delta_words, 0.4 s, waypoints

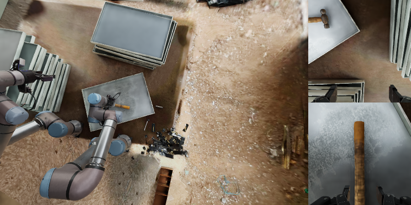R -384 1111 136, 0 100 1, -22 1 -98, 50. L -693 801 296, 13 89 43, -96 0 29, 88. Camera 1211, 0 99 13, 100 0 0

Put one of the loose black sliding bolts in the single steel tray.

R right 173 down 16 near 9 cw 30 close 1 L right 0
